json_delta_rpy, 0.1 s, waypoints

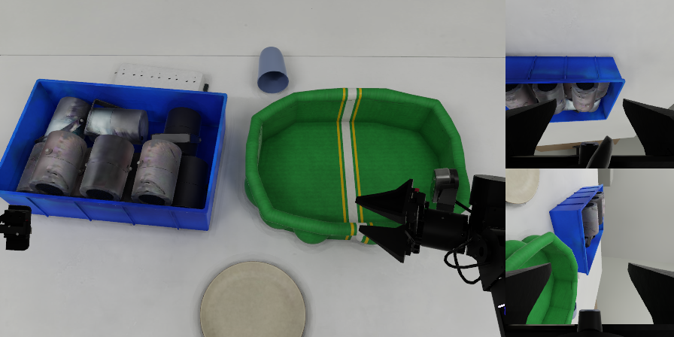R 265 -170 203, 31 92 -25, 9 23 97, 88. L 241 391 231, 50 6 -86, 2 100 8, 87. Camera -33 -5 862, 50 1 -86, 1 -100 -1

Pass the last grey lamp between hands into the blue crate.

{"done": true}
